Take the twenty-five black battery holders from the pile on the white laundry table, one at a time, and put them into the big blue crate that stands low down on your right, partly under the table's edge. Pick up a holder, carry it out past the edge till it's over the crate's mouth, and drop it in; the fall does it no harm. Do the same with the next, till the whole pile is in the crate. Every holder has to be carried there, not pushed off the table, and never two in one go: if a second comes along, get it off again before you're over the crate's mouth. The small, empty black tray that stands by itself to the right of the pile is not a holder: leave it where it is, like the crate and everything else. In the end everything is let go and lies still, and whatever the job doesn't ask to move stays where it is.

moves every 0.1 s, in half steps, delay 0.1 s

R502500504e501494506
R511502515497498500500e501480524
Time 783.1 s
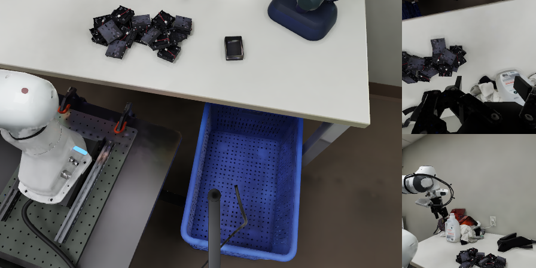C567 R394629411498595531407487534089e387565270

R525506533493498499500e505458551
R544512554488496498500e510434589
R567522579483494499500e517412628
R590536598480494499500e523400667
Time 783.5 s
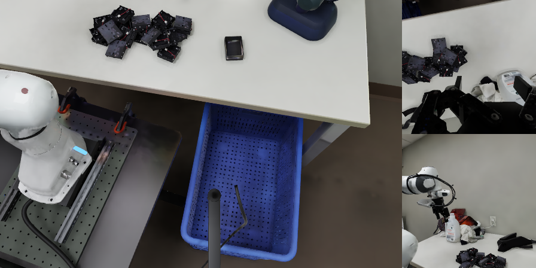C567 R396631413498596529407488534089e388561275

R612554613477494499500e534398699
R631574618473492498500e546408721
R643594615472492500500e556426735
R651610609470492499500e566450738
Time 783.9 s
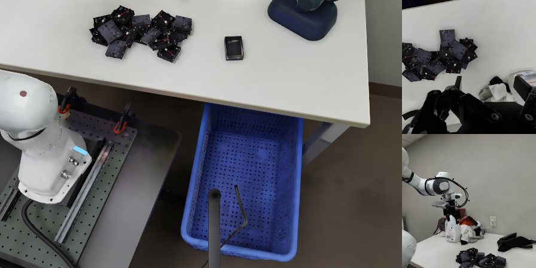C567 R410639426498598520406492534089e392549297

R653620597473494498500e569474728
R647622582474494497500e571494706
R631614564478494495500e566510678
R610594549483492496500e556518639
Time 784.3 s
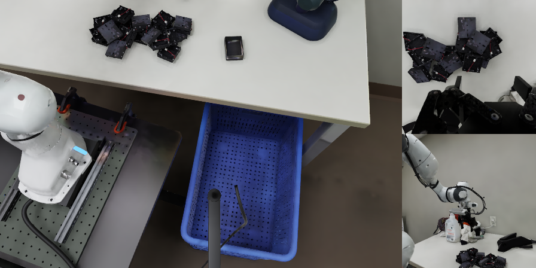C567 R431656436498600507406496534089e400544326

R577562535490492497500e539518597
R548530527494494498500e522512555
R527504517497494497500
R515492513
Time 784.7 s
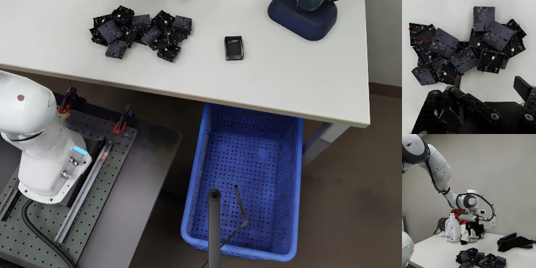C567 R442668441499600500406499533089e406546341

R512488507
R510488503
R509490502
R507492501
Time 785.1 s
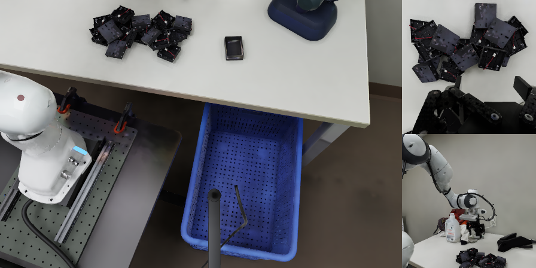C567 R442667442500600500405500532089e406546342

R505496497
R504498495
R503500497
hold
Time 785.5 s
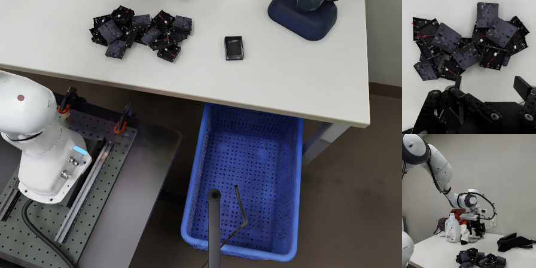C567 R443667442500600500405500531089e406546342

hold
hold
R486524501498510499489
R472548503496518499489
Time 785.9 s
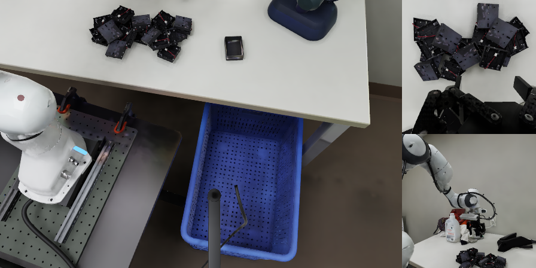C567 R443667442500600499405500531087e407546343

R459572505493524496493
R448586509494528495500
R449592512495530493500
R456588510495530493500
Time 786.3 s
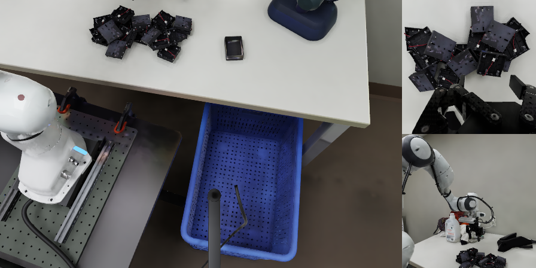C567 R439675441500600494408502539078e407548347

R467570509497526495500
R479560506501520496500
R486548507503514497500
R491540505505512497500
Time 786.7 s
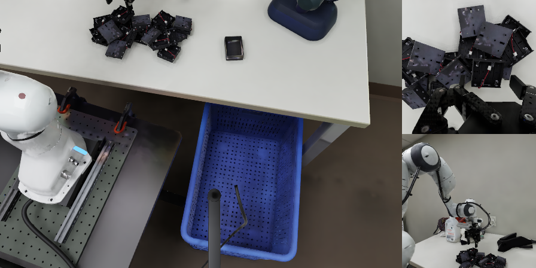C567 R435686441501600490412506548078e408551355

R491536505505510497500
R492530504505508497500
R490528502505508497500
R492522501504508498500
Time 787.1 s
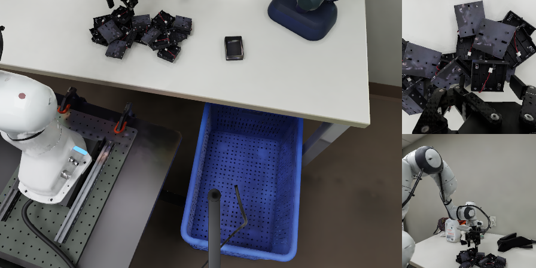C567 R435690442501600490413506549078e409552358

R492522501504508498500
R492522501505506497500
R492520501505506497500
R492516501505506497500
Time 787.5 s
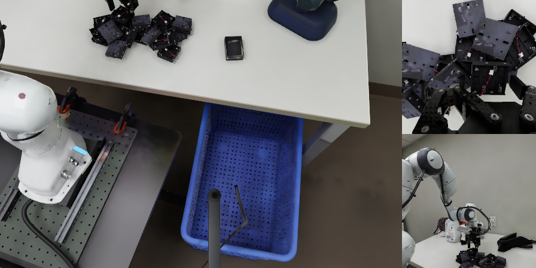C567 R435693442501599490413506549078e410553359

R492512501504506498500
R492508501505506497500
R492506501505506497500
R492504501505506497500
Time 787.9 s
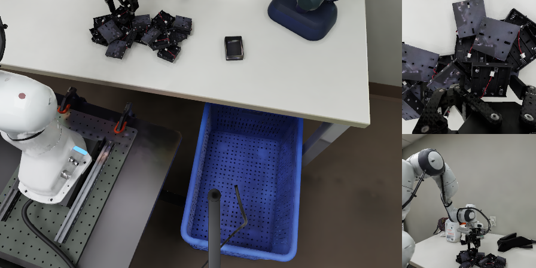C567 R435694442501599490413506549078e410553360

R492504501504506498500
R490504500504506498500
R493502499
R496500499
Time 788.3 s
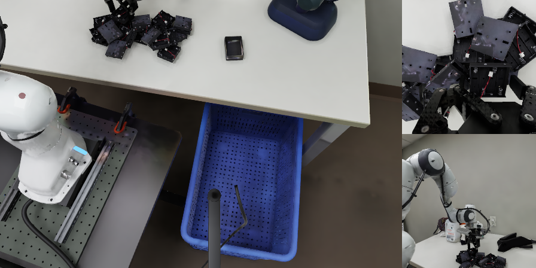C567 R434695442502600492414506551078e410553360

hold
R501496498
R504494498
R501494498
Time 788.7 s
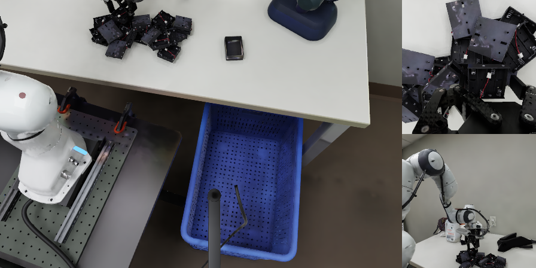C567 R434695442502600492415506552078e409553360

R501494498
R498494499
R498496499
hold
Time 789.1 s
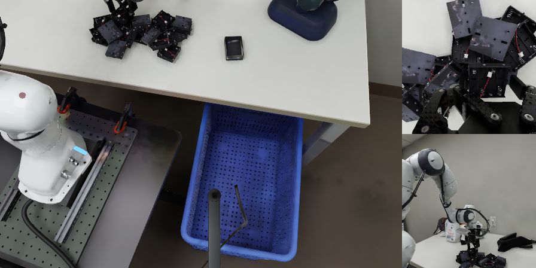C567 R434695442502600492415506552078e409553360

hold
hold
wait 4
R501500498500500500460
R501500498500500500460
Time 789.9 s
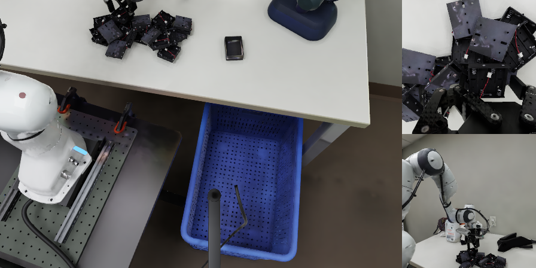C567 R434695442502600492415506552076e409553360

R500500500500500500460
R500498500500500500460
R500498500500498500460
R500498500500498500460
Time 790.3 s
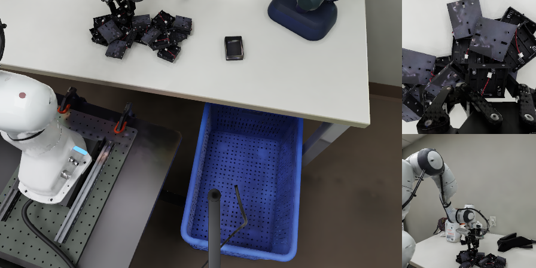C567 R434694442502600492415506552063e409553359

R500454500500500500460
R499408502
R499394502
R497394503
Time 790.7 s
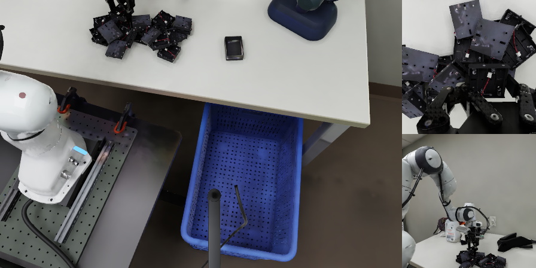C567 R434689442503600492415506552063e408551356

R497430503
R496464502
R496492505
R496504505
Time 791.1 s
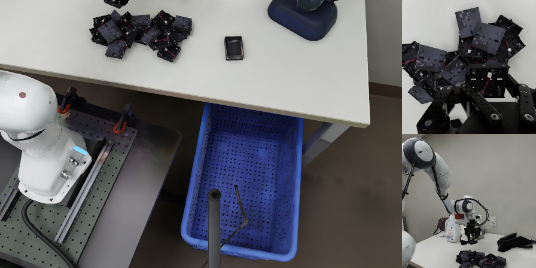C567 R434677442504600493415506552063e406548348

R496506505
R496506505
R496506507
R496506507
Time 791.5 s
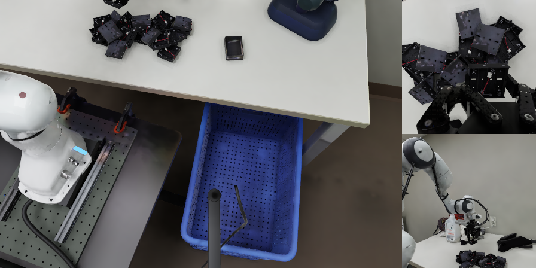C567 R434678441503600493415507552063e406548348

R498504509
R498502509
R499500507
R498500506
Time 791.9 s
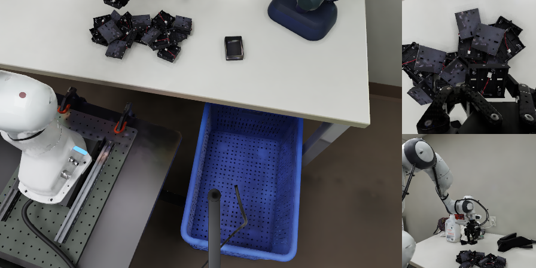C567 R434678442503600492415506552063e407548349

hold
hold
hold
hold
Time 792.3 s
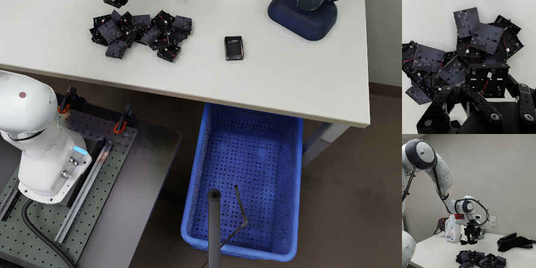C567 R434678442502600492415506552063e407549350

hold
R524500493499502502490e506500499
R584504476500512503490e518502500
R674508446502524504490e540506499
R768514397505538507490e562508497
R724512410503530505490e551508498
R762516364506538505490e563510492
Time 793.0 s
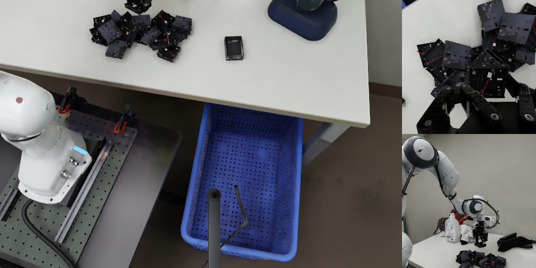C567 R457679433499600492421504562063e412549349

R781516309509546502490e571512483
R714514347507536501490e555510486
R740514278508542496490e564512475
R653512352505528494490e541510485
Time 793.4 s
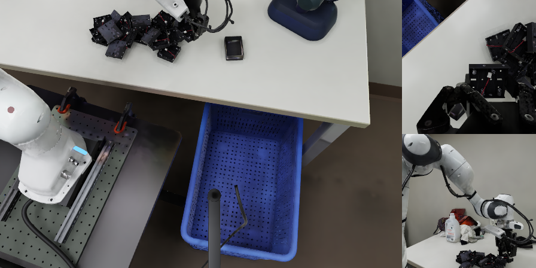C567 R496680407494600496436500577063e421550346

R674510286506536492490e550510474
R675508227505540491490e555512462
R635508279505532491490e544510469
R621506252502532488490e543510463
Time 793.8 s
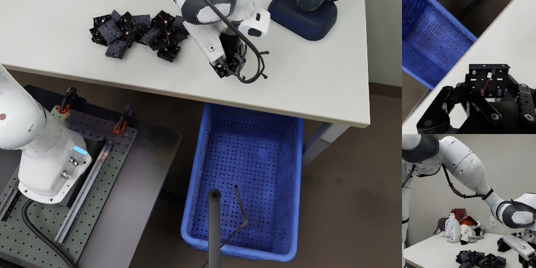C567 R521681373495600499452498587063e428552341

R588504280500528490490e535510467
R564504328499522492490e528508476
R543504391499514492490e519506487
R525504453498508493490
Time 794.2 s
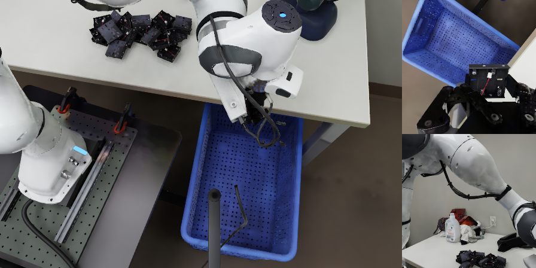C567 R533681340497600501464498593063e433552336

R516504493498502493490
R515506504498502493490
R513506503498502493490
R511504499499502494490
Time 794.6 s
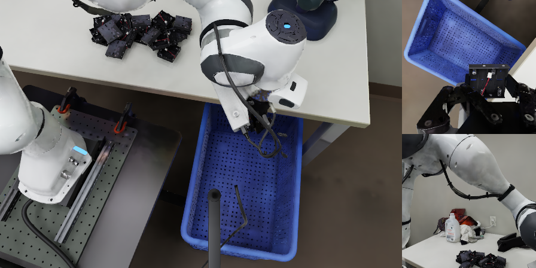C567 R534681337498600501465499594063e434553335

R508504496
R503502497
hold
hold
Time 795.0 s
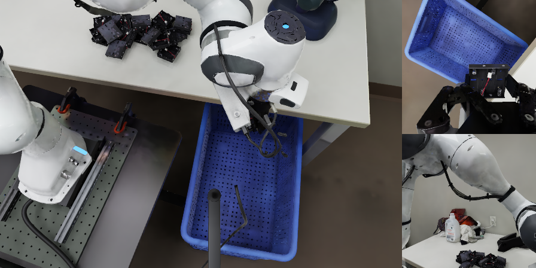C567 R536681337500600500466499594063e434553336

hold
hold
hold
hold
hold
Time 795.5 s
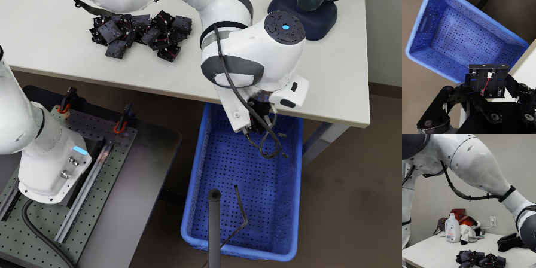C567 R535682336500600500466500594063e435553336

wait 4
R500496500500500500515
R500494500500500500515
R500494500500500500515
R500494500500500500508
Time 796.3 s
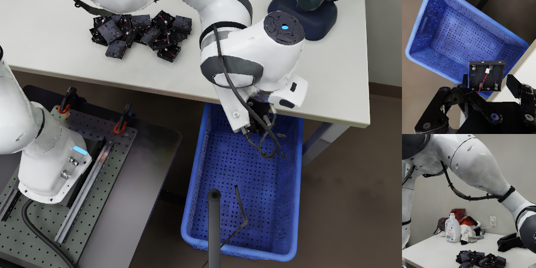C567 R536682336500600500466500594078e434553336

R499494502
R499494502
R500494500
R498496499
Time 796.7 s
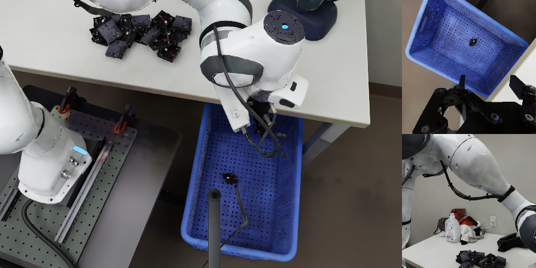C567 R536681337500600501467500594078e434553336

hold
hold
hold
hold
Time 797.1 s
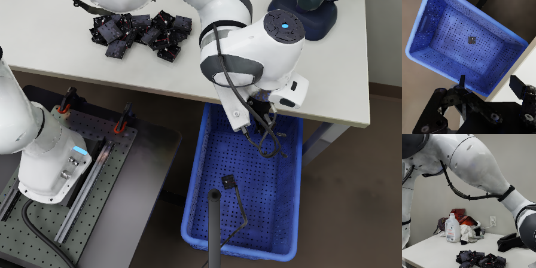C567 R536681336501600501467500594078e434553336

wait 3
R496502549497486503500e503504515
R483506681498448509500e508514550
R442512854497400516500e507530602
R448512818499410514500e511530594
R470516713498440509500e516528572
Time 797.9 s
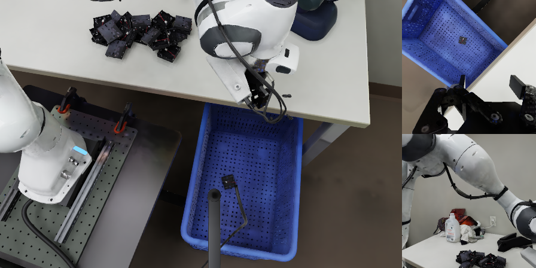C567 R530680363496600500444498583078e433553340

R418532757496416515500e514542597
R336536826495386522500e501554622
R352530790498400519500e499548608
R398528703497434510500e501542584
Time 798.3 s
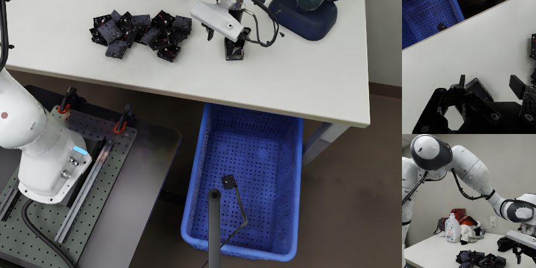C567 R512681406489599496414493551078e431556352

R378534680497432513500e497544583
R391528638499438514500e500542570
R417522610500452513500e501534555
R456520572499470507500
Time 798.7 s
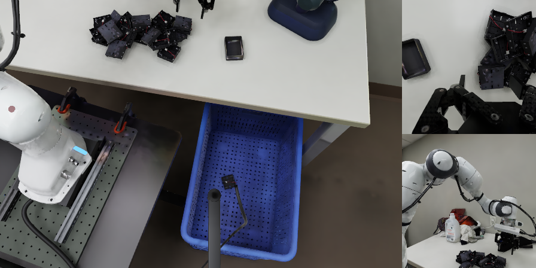C567 R488683437486599491402487518078e428560363

R495518532499484504500
R515518510499490504500
R519516505502492504500
R515516507502492504500
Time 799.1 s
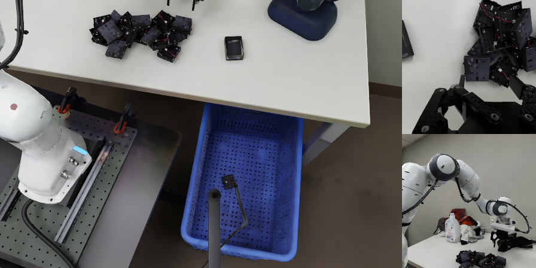C567 R485684440486598489402487514078e427562366

R511516509502494504500
R504512511
R497506510
R494502511
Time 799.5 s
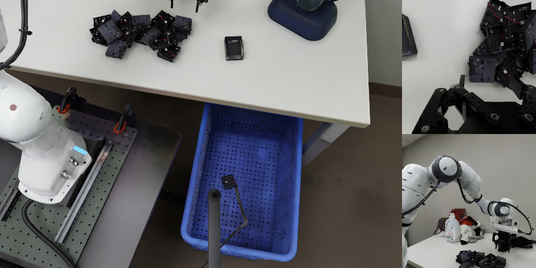C567 R488686440485598489401486511078e428563367

R492498506
R494496501
R497496497
R498496496
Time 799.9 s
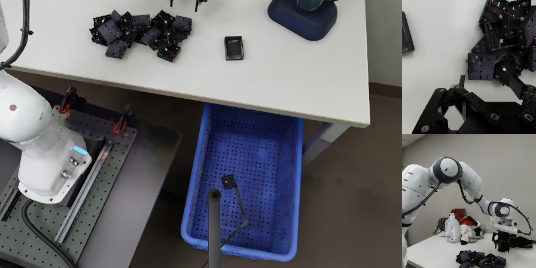C567 R487686441484598489402485510078e429564368

R498496496
R497496497
R497496497
R497496497
R497496497
R497496497
R497496497
R497498497
R497500497
R498502496
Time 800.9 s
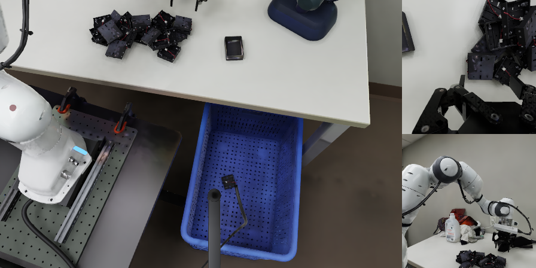C567 R487685441484598490402485511078e429564368

R498502496
hold
hold
hold
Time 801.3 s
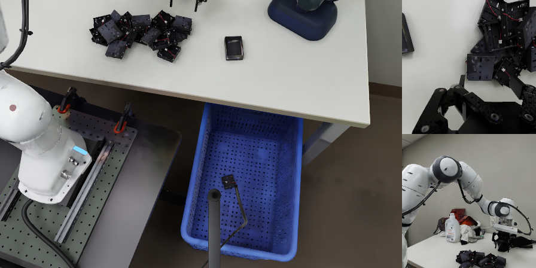C567 R487686441484598489402485511078e429563367

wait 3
R500528500
R500550500
R500560500
R500566503
R502564507
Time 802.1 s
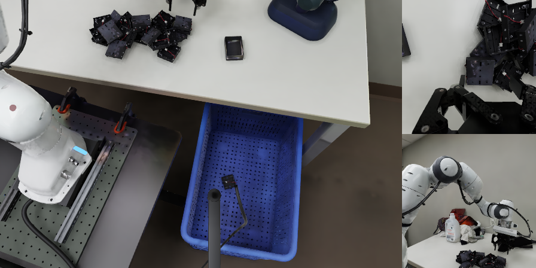C567 R486689439484598489402485511078e429564368

R502558510
R504550511
R507544511
R507538511
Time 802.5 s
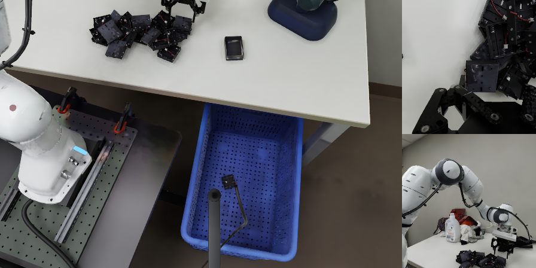C567 R485696438484598489402485511078e430566370

R507532511
R507532511
R505532509
R505532509
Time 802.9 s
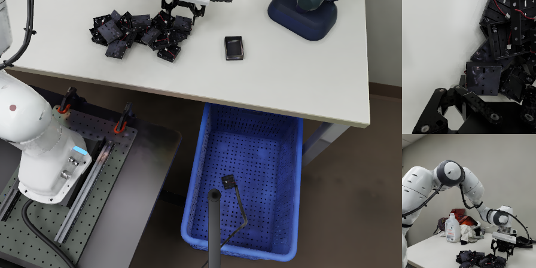C567 R485699438484598489402485511078e430567371

R505528509
R507524511
R508520512
R510518510
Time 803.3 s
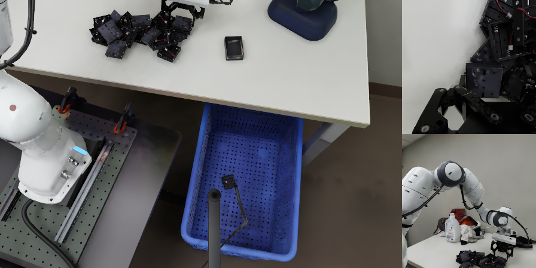C567 R484700438484598489402485511078e431567371

R510516510
R510516510
R508516509
R506512508
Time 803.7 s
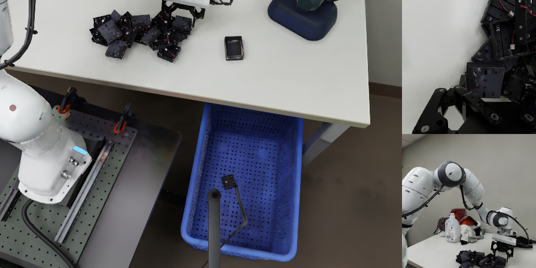C567 R485701439484598489402485511078e431568372

R506506508
R505500507
R503496505
R502496504
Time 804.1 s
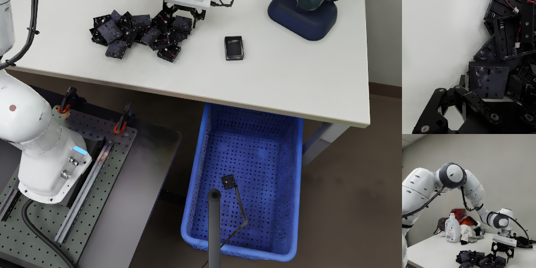C567 R485703439484598490402485511078e431569372

hold
hold
R497500497
R497500497
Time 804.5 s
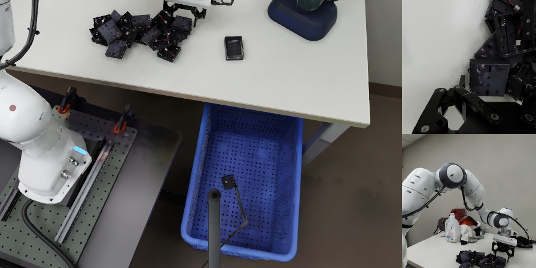C567 R486703440484598490402486511078e432569372

R497500497
R497498497
R497498497
R497498497
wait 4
R500498500500500500460
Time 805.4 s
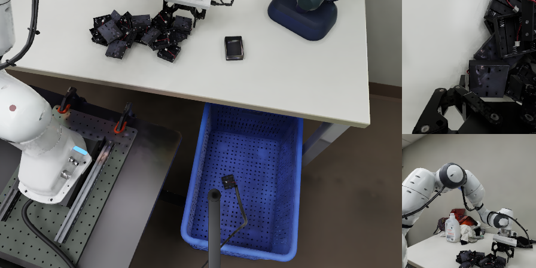C567 R485703440484598490402485511078e432569373

R500498500500500500460
R500498500500500500460
R501498498500500500460
R501500498500500500460
